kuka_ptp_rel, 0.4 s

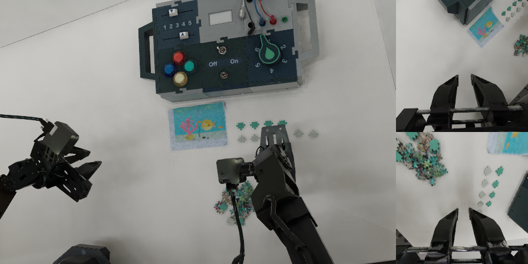R joints 30 17 38 -8 31 -60, 285 -141 45, 7 -1 -100, 99 12 7, 23. L joints 4 -11 51 -23 37 57, 282 266 137, 24 -22 -94, -61 -79 3, 30. Camera 292 -200 859, 7 29 -95, 2 -96 -29

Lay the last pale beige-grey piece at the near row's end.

R: PTP_REL {A1 9.05, A2 -0.87, A3 2.33, A4 -2.36, A5 -1.12, A6 9.64}
R: GRIP(21.9)
L: GRIP(29.8)
